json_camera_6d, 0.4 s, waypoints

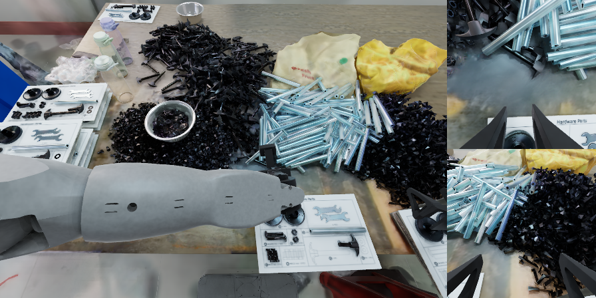R 566 120 488, 0 -62 78, 100 2 1, 89. L 143 92 567, 12 1 99, 98 -15 -12, 29. Camera 640, 1 -47 -88
{"right": {"position": [0.566, 0.120, 0.488], "rotation": [0.021, -0.782, -0.623, 1.000, 0.018, 0.012], "gripper": 0.089}, "left": {"position": [0.143, 0.092, 0.567], "rotation": [-0.152, -0.988, 0.029, 0.981, -0.154, -0.121], "gripper": 0.029}}

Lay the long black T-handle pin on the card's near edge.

{"right": {"position": [0.566, 0.120, 0.488], "rotation": [0.021, -0.782, -0.624, 1.000, 0.017, 0.011], "gripper": 0.089}, "left": {"position": [0.074, -0.015, 0.623], "rotation": [-0.413, -0.904, -0.108, 0.909, -0.416, 0.006], "gripper": 0.030}}
